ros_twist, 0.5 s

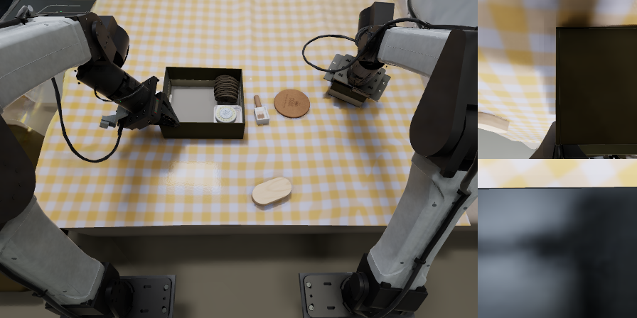R 508 -317 16, 39 -22 -89, -51 -86 -1, 97. L 347 138 84, -4 -53 -84, 100 2 -6, 2. Camera 48 0 551, 41 -1 -91, -2 -100 0

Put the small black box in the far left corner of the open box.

right_twist: {linear: {x: -0.001, y: 0.001, z: 0.001}, angular: {x: 0.00, y: 0.00, z: 0.00}}
right_gripper: {position: 0.098}
left_twist: {linear: {x: 0.000, y: 0.000, z: 0.000}, angular: {x: 0.00, y: 0.00, z: 0.00}}
left_gripper: {position: 0.000}
